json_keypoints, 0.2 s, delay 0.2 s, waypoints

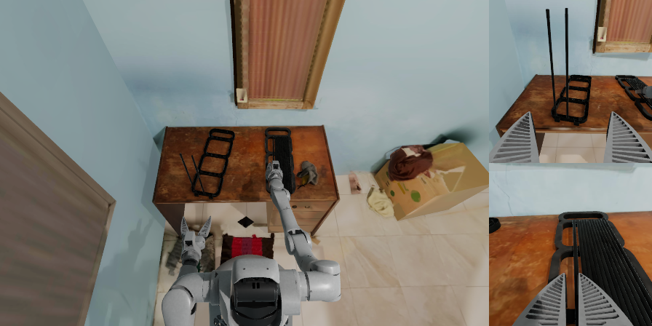R 780 -151 46, 82 -4 -57, -5 -100 -1, 17. L 340 265 273, 93 1 -37, 1 -100 1, 119. Camera -97 30 1513, 52 0 -85, -1 -100 -1
{"right": {"points": [681.3, -146.9, 115.1, 780.6, -132.5, 46.6, 778.7, -170.0, 46.3]}, "left": {"points": [228.5, 263.3, 317.9, 340.9, 195.3, 273.6, 338.8, 333.9, 272.7]}}

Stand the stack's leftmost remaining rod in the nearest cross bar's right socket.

{"right": {"points": [672.5, -132.7, 111.9, 770.6, -117.5, 41.7, 768.9, -156.2, 41.7]}}
